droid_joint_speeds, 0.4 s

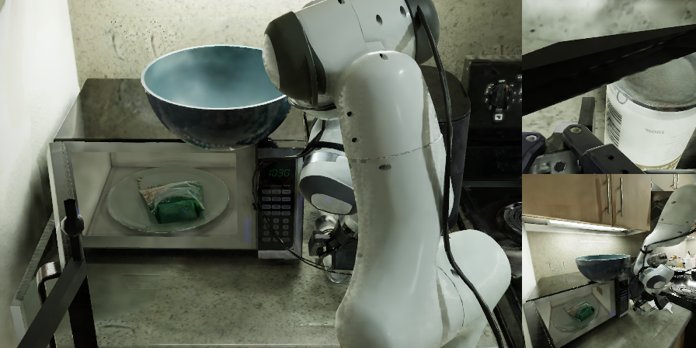R joints 37 22 -28 -139 119 165 -104, 495 23 26, 44 16 -88, -7 99 15, 70. Camera -675 237 928, 86 -5 -51, -5 -100 0

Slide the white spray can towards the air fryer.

[-0.01, 0.00, 0.02, 0.01, 0.04, 0.02, -0.02, 0.70]
